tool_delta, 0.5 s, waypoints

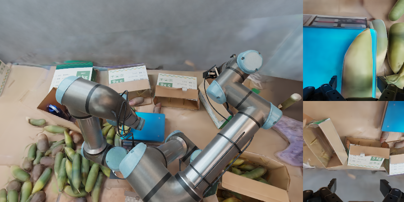R 320 643 525, 1 86 50, -100 0 2, 88. L -187 1142 487, -1 100 -9, -100 0 4, 83. Camera 1272, -1 86 51, 100 1 0

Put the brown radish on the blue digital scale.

L507500420500499500504
